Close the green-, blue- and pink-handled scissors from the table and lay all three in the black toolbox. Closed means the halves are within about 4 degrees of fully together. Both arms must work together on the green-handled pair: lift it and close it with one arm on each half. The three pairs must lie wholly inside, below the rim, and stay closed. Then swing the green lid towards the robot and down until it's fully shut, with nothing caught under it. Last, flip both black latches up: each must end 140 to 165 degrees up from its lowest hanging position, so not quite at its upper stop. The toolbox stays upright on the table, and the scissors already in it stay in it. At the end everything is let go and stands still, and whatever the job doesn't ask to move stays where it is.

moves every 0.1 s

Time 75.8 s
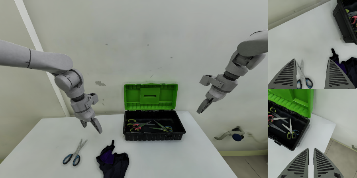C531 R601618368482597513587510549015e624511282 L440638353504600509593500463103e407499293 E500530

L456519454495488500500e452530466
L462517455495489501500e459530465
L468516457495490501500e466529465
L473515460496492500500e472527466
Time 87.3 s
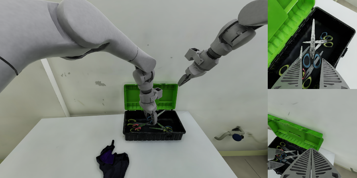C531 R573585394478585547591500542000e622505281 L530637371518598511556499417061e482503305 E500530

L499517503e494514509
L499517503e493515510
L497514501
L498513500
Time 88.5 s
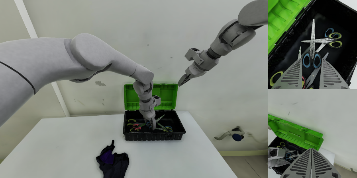C531 R573585394478585547591500542000e622505281 L530653374518598511556499417061e480516310 E500530

L499507500501501501514
L499503500501501501512e496503503
L499502499500501501508e495502503
L496503498
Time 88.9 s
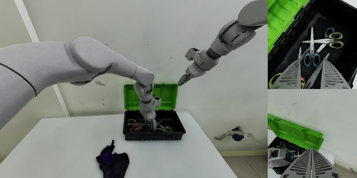C531 R573585394478585547591500542000e622505281 L531654374518598512555501416071e480517311 E500530

L497502498
L499501498
L499495499
L499488499
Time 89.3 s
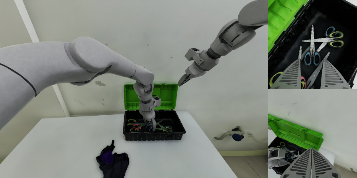C531 R573585394478585547591500542000e622505281 L530653374517598512555501416071e479517311 E500530

L500484500
L500484500
L501484499
L501484499
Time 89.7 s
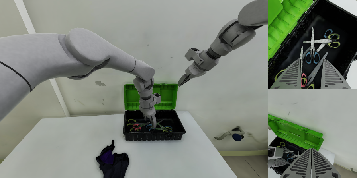C531 R573585394478585547591500542000e622505281 L530647374517598512555501416071e478513310 E500530

L500486500
L500486499
L501485499e493492501
L501484499e493492500
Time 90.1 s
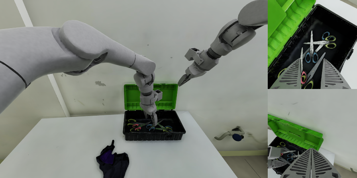C531 R573585394478585547591500542000e622505281 L531641373518598512555500416071e477509309 E500530

L497486501
L498485501
L500484500
L501486499
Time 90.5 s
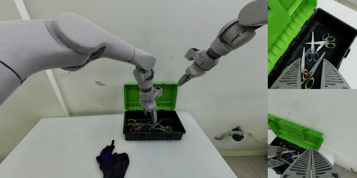C531 R573585394478585547591500542000e622504281 L530635374517598512555501416071e475506309 E500530

R494500502 L497490498501498498490
R488499504 L492492496503497496490
R485499506 L490492498505497495494
R485499506 L490491499505498495500
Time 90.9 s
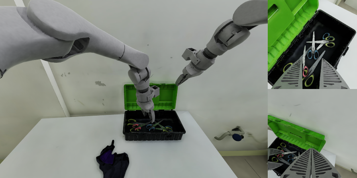C531 R569585396478585547591500542000e620504283 L526633372521596517558502418060e466500309 E500530

R484499506 L491490499504498495500
R489498504 L495493500502498496500
R490499504 L494494500503498496488
R487499505 L491493499504497496488
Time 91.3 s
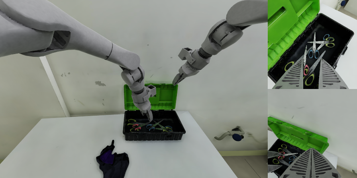C531 R565585397478585547591500542000e618503286 L524630371526594521560502420050e456496309 E500530

R484499506 L489492498504497495495
R484499506 L489492498505497495500
R484499505 L488492499505497495500
R489499503e497504506 L493494500503498497500
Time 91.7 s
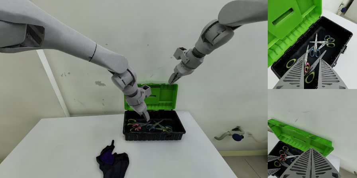C531 R559584400478585548591500542000e615502289 L519628370531591527563502423047e444493307 E500530

R490499504e497504506 L493494501503498497489
R490502503 L491493499504498496489
R486501503 L489492499505497496495
R485500504 L490492499505497496500
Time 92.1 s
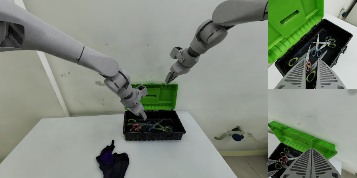C531 R556584401478585548591500542000e613502291 L516626369533589532566503425036e437492305 E500530

R485500504 L490492499505498495500
R489499503 L493494500503499497500
R489499503 L493493500503498497489
R486498505 L491493500504497496489
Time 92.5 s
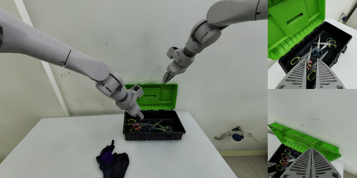C531 R551585403478585547591500542000e609502294 L512624368537585538568503427027e428492302 E500530

R484499506 L490492499504497495495
R484499506 L490491499505497495500
R484499505 L490491499505497495500
R489499503e496504505 L494494500503498497500
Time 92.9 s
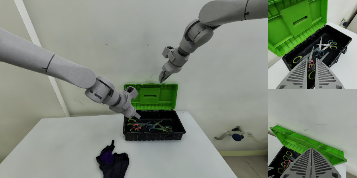C531 R546584406478585548591500542000e605502297 L508621366541580544571502430024e418494298 E500530

R489499504e496505506 L494493500503498497488
R490502504 L491492500504498496488
R489503503 L491492499505498495495
R488502502 L492492500505498496500
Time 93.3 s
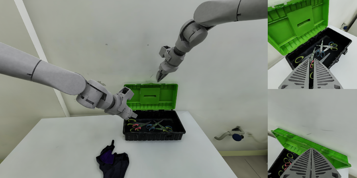C531 R542584408478585548591500542000e603503300 L505619365543576549573502432011e411496295 E500530

R489501502 L493493499503498496500
R490500502 L493493500503498497500
R492500501 L495494501503498498500
R493501502 L496495501503499498489
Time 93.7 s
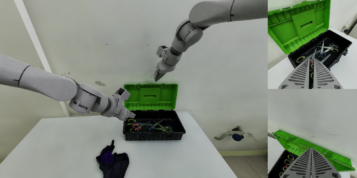C531 R539584410478585548591499542000e600503302 L502618365545573552575502434006e406498291 E500530

R494501503 L496495500502499498489
R494501502 L496495500502498497500
R493501501 L496495501503499498500
R493501500 L496496501502499498500
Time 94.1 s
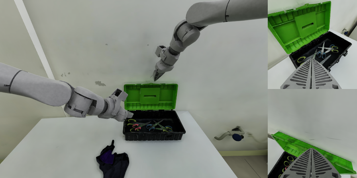C531 R538584412479585548591499542000e598503303 L500617364546570555576501435000e402500289 E500530

R493501500 L497496501
R494501500 L497496501502499499500
R494501499 L498496501503499499500
R494501499 L498497501
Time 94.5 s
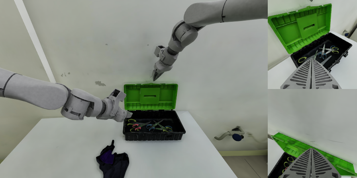C531 R537584413479585548591499542000e596504304 L499616364546568557577501436000e400501287 E500530

R494501499 L498497501501500498500
R495501499 L498497501
R495501499 L498497501502499499500
R495500499 L498497501
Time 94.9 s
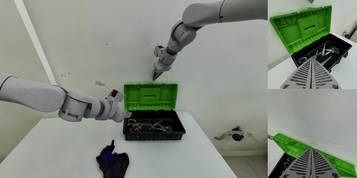C531 R536585414479585548591499542000e595504305 L498615364547567558577500437000e398503285 E500530

R495500499 L498498501
R495501499 L498498501501500499500
R495501498 L498498500
R496501498 L499497500502500499500
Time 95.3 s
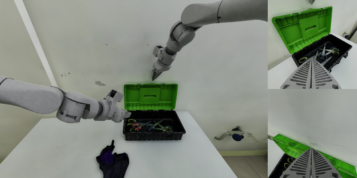C531 R535585415479585548591499542000e594504306 L497615363547566559578500437000e397503284 E500530

R496500499 L499497500
R495500499 L498498501501499499500
R495500499 L498497502
R496501498 L499498501e494507496
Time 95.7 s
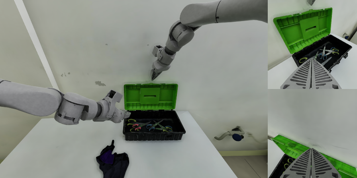C531 R534585415479585548591499542000e593505306 L497614363548565559578500438000e396504283 E500530

R497501498 L499498501e495507497
R497500497
R497500497
R498500497
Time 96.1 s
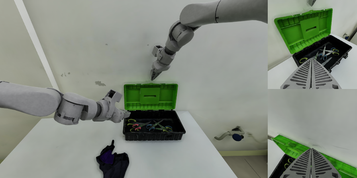C531 R534585415478585548591499542000e593505306 L497614363547565560578500438000e394506282 E500530

R498500498
R498500499
hold
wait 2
R500506500
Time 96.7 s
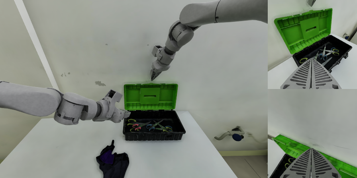C531 R533585415478585547591500542000e593505306 L497614363547565560578500438000e394506282 E500530

R499512501500501501500
R499515503
R501512503
R502508499
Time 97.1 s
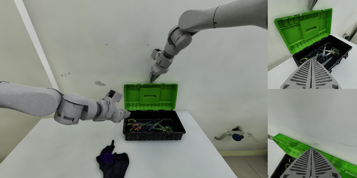C531 R532589415477585547591501542000e594507307 L497614363547565560578500438000e394506282 E500530

R503506497501500500500
R503503492502499500500
R503502486502498500500
R503501484
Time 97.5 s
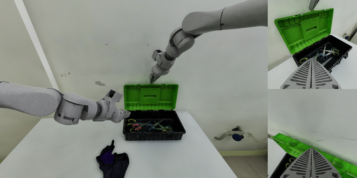C531 R532589411475583549590501543000e599506304 L497614363547565560578500438000e394506282 E500530

R504501484501499500500 L500501501
R505501487501499500500e517503491
R505501487502499501500e518505490
R505502486502498500500 L499499501
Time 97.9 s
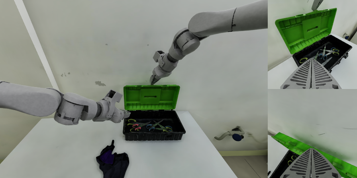C531 R532589405473582550589502545000e605507300 L497614363547565560578500438000e394506282 E500530

R504501486502498500500
R504500487503499500500
R505500488503499501500
R504500488503498501500
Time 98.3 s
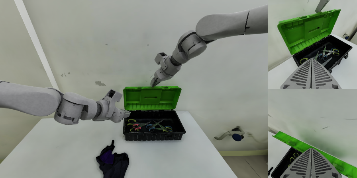C531 R532590399470581551588502548000e611508295 L497614364547564560578500438000e394506282 E500530

R504500489503498501500
R504500489503499501500
R504500489503499500500
R503500489503498500500 L499501500
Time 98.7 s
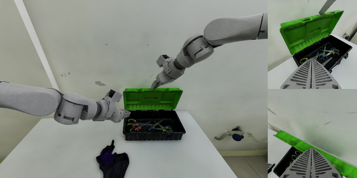C531 R532590393468579552587502550000e617510291 L497614364547565560578500438000e394506282 E500530

R503500489504498501500e515513488
R503501489504499501500e516515487
R502503488503499501500
R502504488502498501500
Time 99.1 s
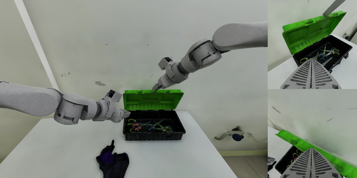C531 R533591388466577554585501553000e622514286 L496614364547565560578500438000e394506282 E500530

R502503489503499502500
R502503488503499502500
R501503488503498501500
R502503490503498501500 L499500500501501500500
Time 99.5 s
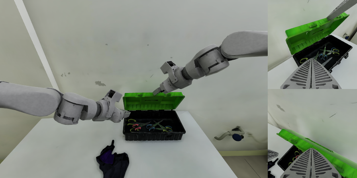C531 R533593382463574556584501555000e627518281 L496614364548564560578500437000e394506282 E500530

R501503489503499502500
R500503489503499502500
R501504490503498501500
R502504490503498501500
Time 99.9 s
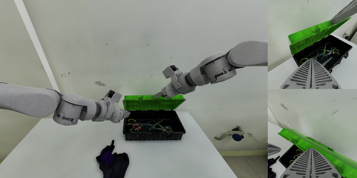C531 R533596377460572557582501557000e630523275 L496614364548564560578501437000e394506281 E500530

R500505489503498502500
R500505489503499502500 L500500501
R500505489502499502500
R500507489502498502500 L500505497501500499500
